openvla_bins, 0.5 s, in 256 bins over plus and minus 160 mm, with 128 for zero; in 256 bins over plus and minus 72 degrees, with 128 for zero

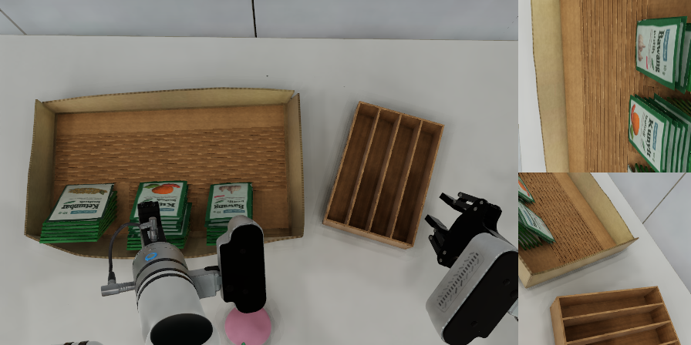R 224 50 666, -20 -39 90, 48 -84 -26, 28. L -146 63 721, -28 -28 92, 4 95 30, 21. Camera 863, -3 -21 -98

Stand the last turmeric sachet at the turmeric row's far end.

128 128 128 128 128 128 119 110 133 124 128 128 128 123
